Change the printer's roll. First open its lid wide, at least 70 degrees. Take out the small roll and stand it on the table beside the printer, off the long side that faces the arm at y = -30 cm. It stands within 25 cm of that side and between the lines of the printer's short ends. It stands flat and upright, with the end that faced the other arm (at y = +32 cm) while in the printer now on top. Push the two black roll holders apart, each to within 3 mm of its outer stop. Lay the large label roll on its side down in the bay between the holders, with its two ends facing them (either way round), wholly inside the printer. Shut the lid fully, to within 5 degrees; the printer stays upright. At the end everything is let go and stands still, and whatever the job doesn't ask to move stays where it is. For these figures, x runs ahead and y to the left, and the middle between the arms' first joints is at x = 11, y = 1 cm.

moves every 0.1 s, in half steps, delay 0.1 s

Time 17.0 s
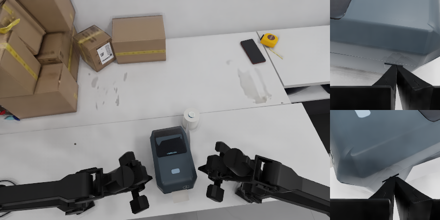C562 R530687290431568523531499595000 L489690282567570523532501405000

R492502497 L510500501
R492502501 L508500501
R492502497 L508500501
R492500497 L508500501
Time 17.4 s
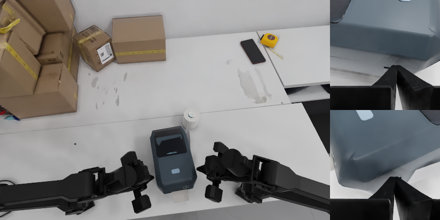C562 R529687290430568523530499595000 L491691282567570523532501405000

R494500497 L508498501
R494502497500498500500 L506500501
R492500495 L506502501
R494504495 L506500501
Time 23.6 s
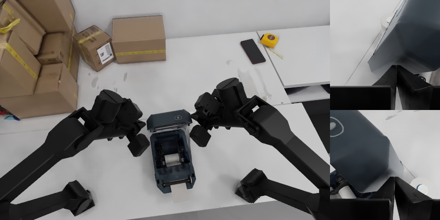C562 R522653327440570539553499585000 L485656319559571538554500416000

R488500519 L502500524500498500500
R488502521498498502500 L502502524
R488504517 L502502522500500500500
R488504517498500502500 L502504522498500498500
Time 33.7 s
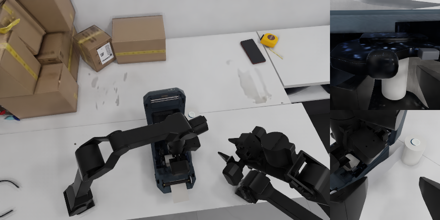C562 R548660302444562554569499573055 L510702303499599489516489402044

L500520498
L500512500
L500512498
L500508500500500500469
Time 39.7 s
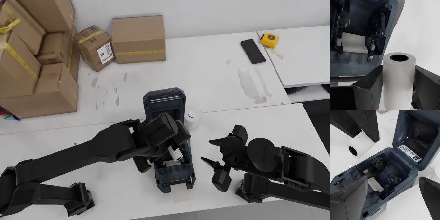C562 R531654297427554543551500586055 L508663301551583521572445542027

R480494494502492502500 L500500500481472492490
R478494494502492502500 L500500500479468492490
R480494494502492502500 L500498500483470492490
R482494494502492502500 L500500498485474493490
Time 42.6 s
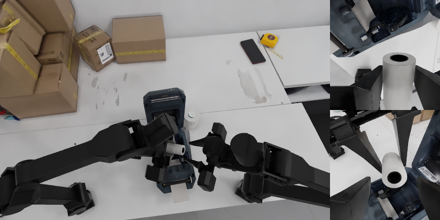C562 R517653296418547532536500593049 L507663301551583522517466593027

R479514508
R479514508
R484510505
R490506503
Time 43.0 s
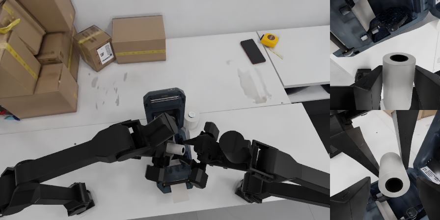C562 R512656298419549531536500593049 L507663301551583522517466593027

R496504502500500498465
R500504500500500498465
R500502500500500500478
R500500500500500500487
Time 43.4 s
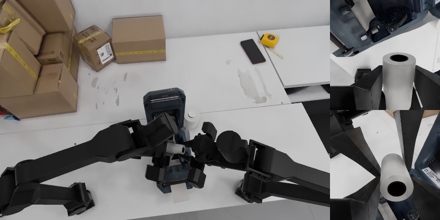C562 R511657298419549531536500593027 L507663301551583522516466593027

R500502500500500500487
R500502500500500500487
L500500500500500500523
L502500502500498500523
L500500500500500500518
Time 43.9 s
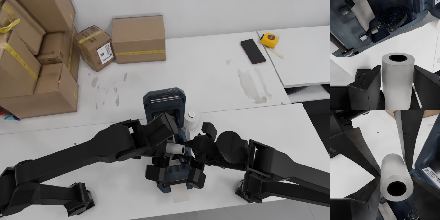C562 R511657298419549531536500593027 L507663301551583522516466593041

hold
hold
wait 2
L494492497
L488482495
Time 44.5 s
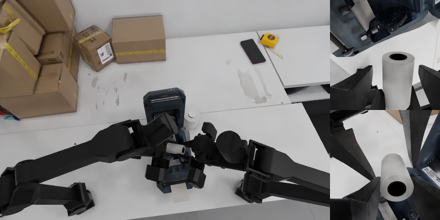C562 R511657298419549531536500593027 L507663301551583522516466593049

L484474495
R508502501498500498490 L484472495
R514504499497502494490 L485474493
R518506500497502492490 L485474493
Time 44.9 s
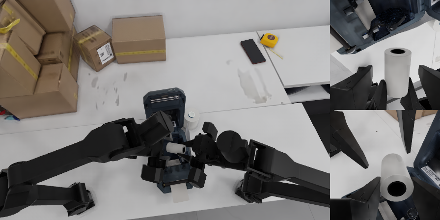C562 R512658298419550531536500593027 L504658300551583522516466593049

R518506500497502494490 L485474493
R518508500497502494490 L484474495
R522508500495502491490 L490484497510514503473
R526508498495502490490 L496494498519528508473
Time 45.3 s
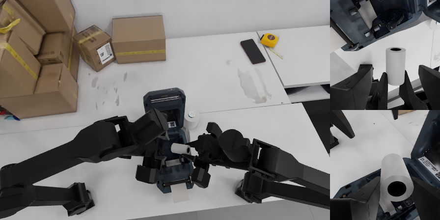C562 R516659299423555531538501592027 L502653299551583522518465592042

R528510499495502490490 L500498500523536510486
R528512499495502488490 L500498500525536510507
R530512501493502487490 L500500500523536510500
R520508500495500491490 L500502500515526507500
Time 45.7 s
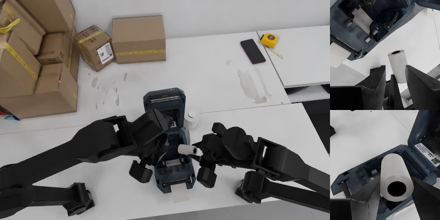C562 R522661298429563530540501592027 L502653298551583521544453577020

R520508500497502492490 L500500500515524507500
R524510498495502490490 L500500500519528508500
R528512499493504487490 L500500500523534510500
R528512501495504490490 L500500500523536510500
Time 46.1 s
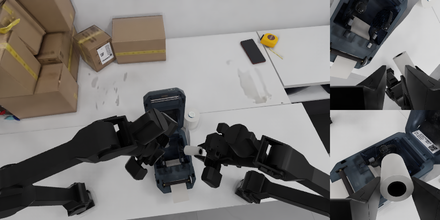C562 R526663298433568529541502591027 L502653298551583521558448563020

R528512499495502490490 L500500500521536508500
R522510500495502490490 L500500502518528506500
R520512500495502490490 L500500502521530510500
R522516500493502487490 L500498500525538510500
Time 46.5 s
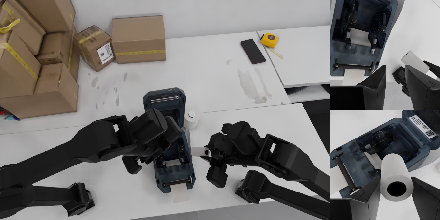C562 R531665298438574528543502590027 L502653298551583521573445541020

R524520498491502483490 L500498498529544513500
R524520498491502483490 L500500500529544513500
R516514499495502490490 L500500500519532508500
R514518499493504487490 L495510506507512511500
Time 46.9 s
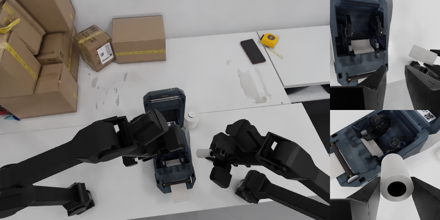C562 R536667298445580525545503589027 L502652298551584520584447508020

R514522497491504485490 L491520505501500514500
R518526498491504483490 L487524507499496516500
R516524499493504483490 L488522505499498514500
R514526499491504483490 L489522507499496516500
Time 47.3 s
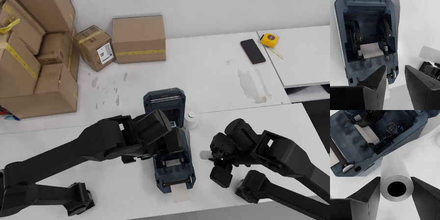C562 R539671298454586522547502588027 L500656298544588520589454506020

R512528499490504481490 L487524507498496518500
R512530499490504481490 L487526509498496518500
R508526499491502485490 L490522505499496514500
R506526501491504485490 L489522507499496516500
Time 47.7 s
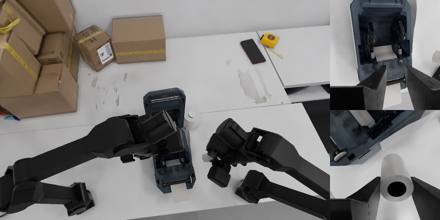C562 R541678298468593516550502587027 L498661300532593520594466508020

R506528499491504483490 L487522509500496518500
R506532497492504481490 L487526507498496518500
R508528499491504483490 L488522505499496514500
R508524499493504485490 L490520505499498514500
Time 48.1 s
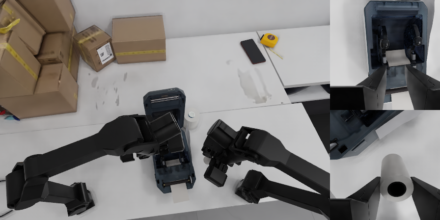C562 R542683298477597512552501585027 L495665301522596520596476511020

R506522499493504485490 L491518505499498514500
R504522496493502487490 L491518505499498512500
R504518500495504490490 L491514505499498510500
R504516498495502490490 L494512503499498508500
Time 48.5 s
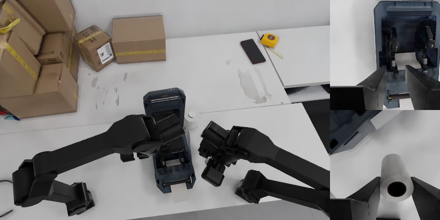C562 R543687297486599508554500584027 L493669302513597520598484512020

R502514500495502491490 L494512503499498508500
R502512500497502494490 L496510504499498508500
R504512498497502494490 L496510502499498506500
R502512498497500494490 L496508504501498506500
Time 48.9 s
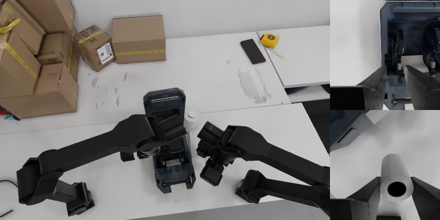C562 R543690297492599506555500583027 L492671303507598519599490514020

R502510498497500494490 L494510503499498506500
R502510498497502494490 L496508502499500506500
R504510500497502494490 L496508502
R504510500497502494490 L498506502499500506500
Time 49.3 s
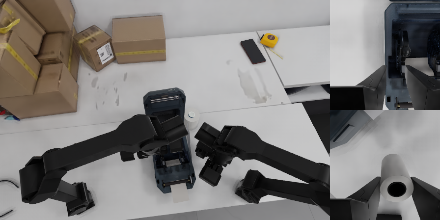C562 R544692297496600504556499583027 L491673303504598519599494515020

R502510500497500494490 L498508504499498506500
R502510500499502494490 L496508502499498506500
R502510498499502494490 L496508502499498506500
R502510498497502494490 L496508502
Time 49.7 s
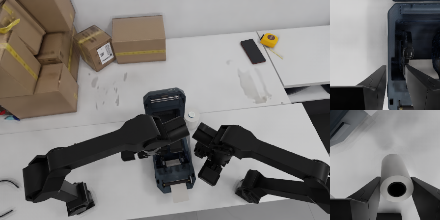C562 R544693297500600502556498583027 L491674303500598519599498515020

R502510498497500494490 L496506504500498504500
R502510500497500494490 L496508504499498506500
R502504500 L498504502
hold
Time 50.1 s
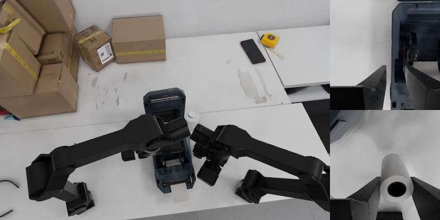C562 R545695297504600500557498582027 L490676304496598518599501516020

hold
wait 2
R500512500
R502526500498500498490
R502520502
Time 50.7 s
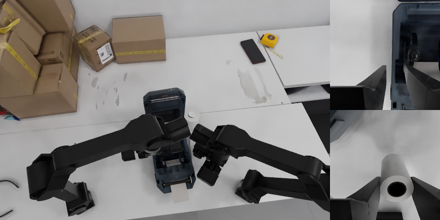C562 R545697297504600500557498582027 L490676304495598518599501516020

R504520502498500498490
R504526502496500498490
R502522500
R500514500
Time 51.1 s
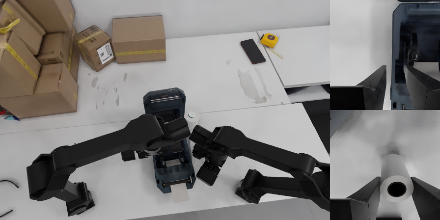C562 R545702298506600498557498582027 L490676304495598518599501516020

R500514500
R502512498
R502510498
R500506498500500500525
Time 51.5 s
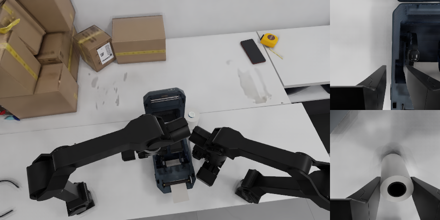C562 R545704298506600498557498582027 L490676304496598518599501516020

R500502500500500500525
R502502500500500500520
hold
hold
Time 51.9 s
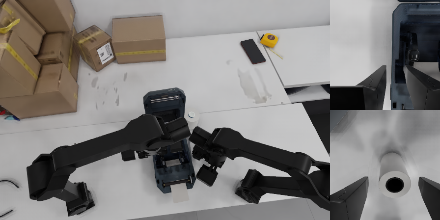C562 R546704298506600498557498582052 L490676304496598518599501516020

hold
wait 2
R500488500500500500508
R500476500500500500508
R498468502500500500506
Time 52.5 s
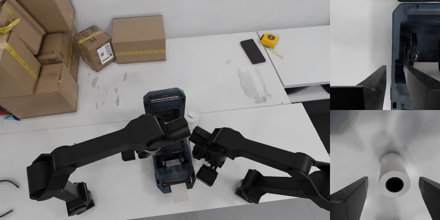C562 R545703298505600498557498582057 L490676304496598518599501516020

R500472500
R498474504502500502526
R499472508504500504526
R499470510503502506514
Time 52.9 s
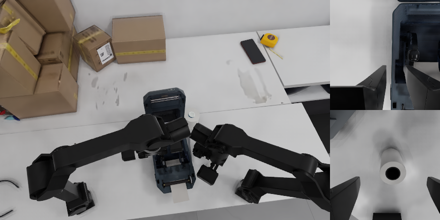C562 R545697298505600499557498582080 L490676304496598518599501516020

R499470510503500506500
R499472508
R499476508504500504500
R501484516507502509500
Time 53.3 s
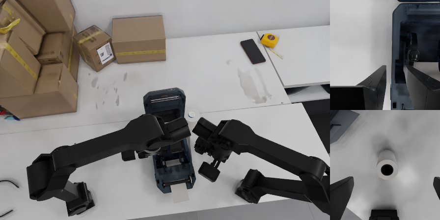C562 R545691300502600501557498582085 L490676304496598518599501516020

R500492526509502515500
R499494530511502517500
R499492530513502517500
R498494518507500509500
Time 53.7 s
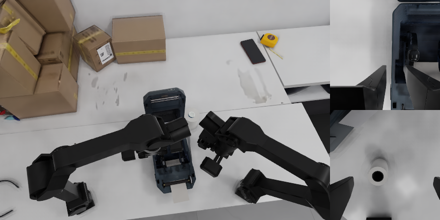C562 R545690305493599507559499581085 L490676304496598518599501516020

R498496518507500509500
R500496524511500513500
R501496530513502517500
R499496530513502517500
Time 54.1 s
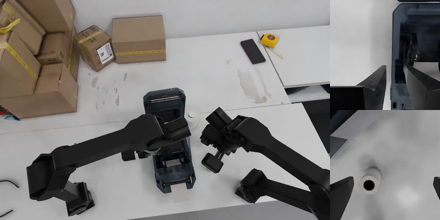C562 R545689310483598514559499580085 L490676304496598518599501516020

R499496530511500517500
R499496532511500517500
R499494530513502517500
R499494530513502517500
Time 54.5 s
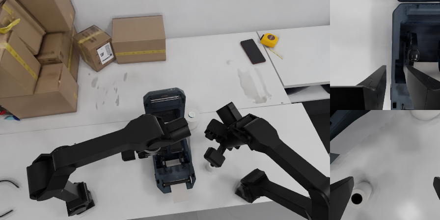C562 R545688316472593522560500580085 L490676304496598518599501516020

R498498518507502511500
R498498518507500509500
R498496524511500513500
R501496530511502515500
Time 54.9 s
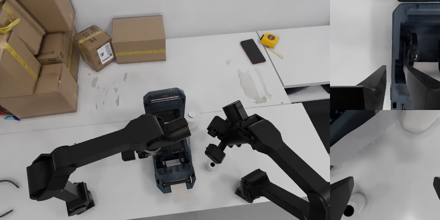C562 R545687319465590527561500579085 L490676304496598518599501516020

R499494530513500517500
R500496518507500511500
R498498518507502509500
R494496524509502509500
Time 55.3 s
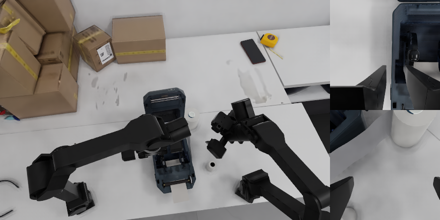C562 R545687324457584533562501579085 L490676304496598518599501516020

R493496530511504509500
R496494528511504509500
R496496524509504509500
R494496520507504507500
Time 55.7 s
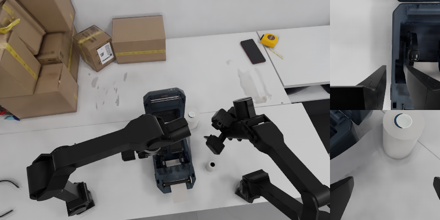C562 R545686329453579540564499577085 L490676304496598518599501516020

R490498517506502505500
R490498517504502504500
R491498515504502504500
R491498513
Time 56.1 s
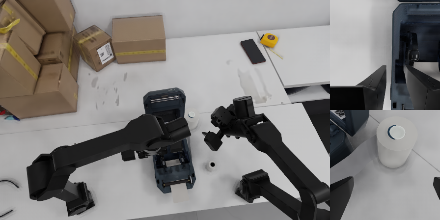C562 R543685333451575544566498576085 L490676304496598518599501516020

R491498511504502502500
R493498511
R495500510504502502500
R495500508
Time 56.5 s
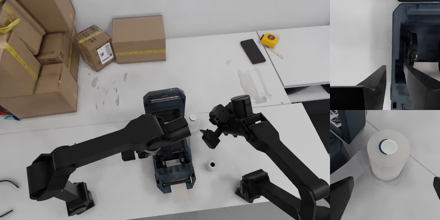C562 R542685335451574547566497575085 L490676304496598518599501516020

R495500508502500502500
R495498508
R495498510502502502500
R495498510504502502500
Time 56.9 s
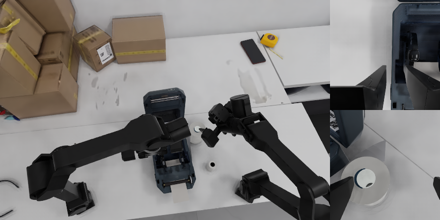C562 R541685337450572548567497574085 L490676304496598518599501516020

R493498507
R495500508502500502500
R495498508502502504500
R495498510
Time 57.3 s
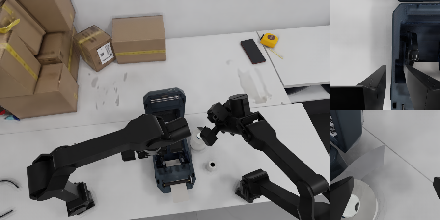C562 R540684339449570550568496573085 L490676304496598518599501516020

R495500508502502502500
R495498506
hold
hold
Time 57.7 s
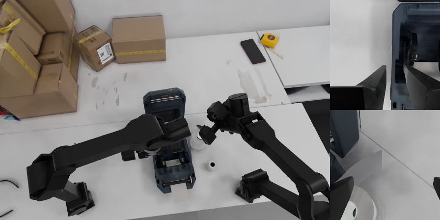C562 R539684340449569551568496573085 L490676304496598518599501516020

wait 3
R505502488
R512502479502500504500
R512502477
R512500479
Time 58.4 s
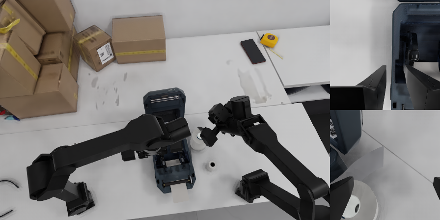C562 R541685337448568552569498572085 L490676304496598518599501516020

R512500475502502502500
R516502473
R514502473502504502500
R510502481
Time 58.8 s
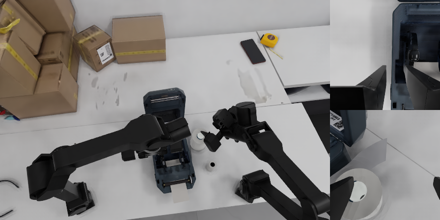C562 R544684332448567553570497571085 L490676304496598518599501516020

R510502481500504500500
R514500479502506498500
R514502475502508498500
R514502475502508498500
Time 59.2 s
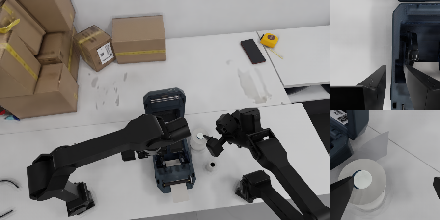C562 R546684328451566556572496569085 L490676304496598518599501516020

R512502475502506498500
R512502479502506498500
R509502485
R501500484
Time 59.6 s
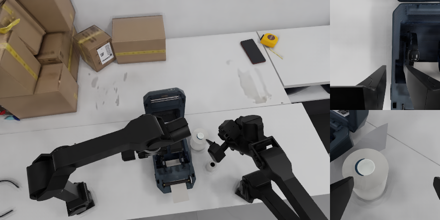C562 R548685324454566559575494566085 L490676304496598518599501516020

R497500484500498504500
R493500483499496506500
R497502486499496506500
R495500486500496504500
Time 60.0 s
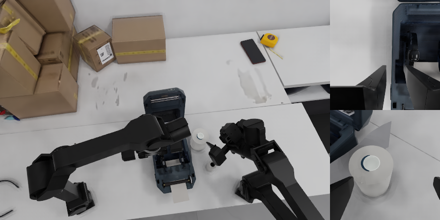C562 R547685321451565558574496567085 L490676304496598518599501516020

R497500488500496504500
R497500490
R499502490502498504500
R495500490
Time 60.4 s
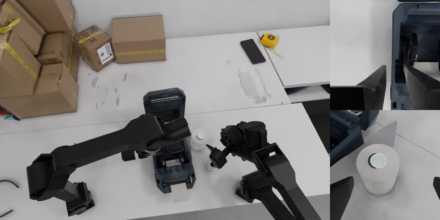C562 R547685319448564557573498568085 L490676304496598518599501516020

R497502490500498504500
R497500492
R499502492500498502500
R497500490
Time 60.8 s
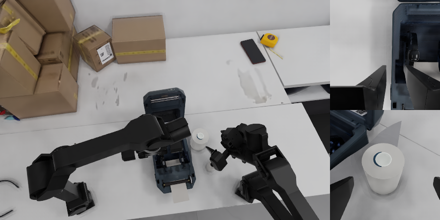C562 R546685317446563557572500569085 L490676304496598518599501516020

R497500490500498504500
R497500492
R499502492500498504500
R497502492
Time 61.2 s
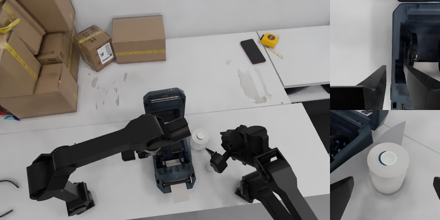C562 R546685315445562556572501570085 L490676304496598518599501516020

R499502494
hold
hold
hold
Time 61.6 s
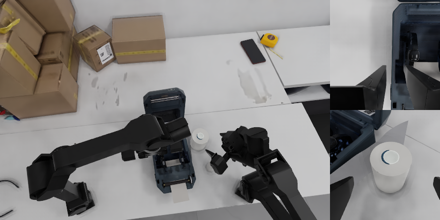C562 R546685315444561556571502570085 L490676304496598518599501516020

hold
R493508505500498500495
R489518511500498500495
R487522513
R487524513
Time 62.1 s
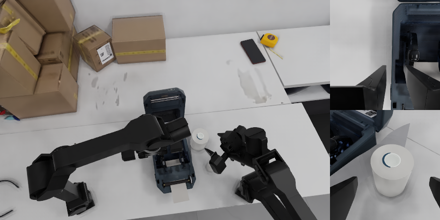C562 R544687316442559556570501571079 L490676304496598518599501516020

R489520511
R489520509
R487520511
R487524513
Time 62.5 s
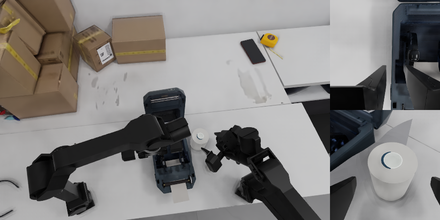C562 R542691318442560556570501571079 L490676304496598518599501516020

R487524513
R489520511
R489520511
R487522513
